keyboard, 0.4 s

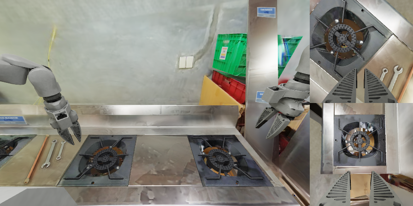R 495 395 427, -14 99 0, 0 0 100, 59. L -395 475 443, 3 100 3, -75 4 -66, 21. Base. Camera 553, 0 50 86, 100 0 0

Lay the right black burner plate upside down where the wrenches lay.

L> d59 r1 w7 k2 q6 l2 z2
